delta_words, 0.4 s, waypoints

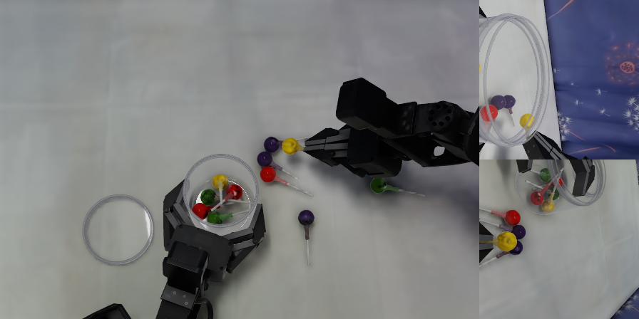R 109 795 256, -67 73 14, 20 0 98, 2. L -20 811 201, 32 18 93, 94 0 -33, 99. Camera 862, 0 96 29, 100 0 0

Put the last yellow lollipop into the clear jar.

R left 2 up 18 away 2 tipright 2 close 2 L left 1 up 1 away 1 tipaway 0 close 19
